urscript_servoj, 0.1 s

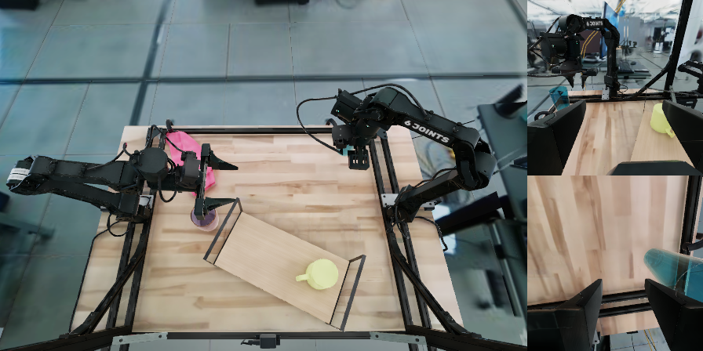R joints -36 85 79 -82 4 -33, 164 -272 202, 7 0 -100, 99 -9 7, 44. L joints -2 59 44 8 0 0, -8 91 336, -1 -99 -11, -100 1 -2, 80. Camera -262 10 937, 42 0 -91, 0 -100 -1
servoj([-0.6299, 1.4831, 1.3711, -1.4397, 0.0755, -0.5717]) # right
rq_move(118) # right
servoj([-0.0316, 1.0342, 0.7599, 0.1394, 0.0046, 0.0062]) # left
rq_move(2) # left

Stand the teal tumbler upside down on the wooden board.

servoj([-0.8525, 1.5699, 1.4439, -1.4126, 0.0737, -0.6140]) # right
rq_move(115) # right
servoj([-0.0303, 1.0335, 0.7606, 0.1524, 0.0039, 0.0186]) # left
rq_move(1) # left
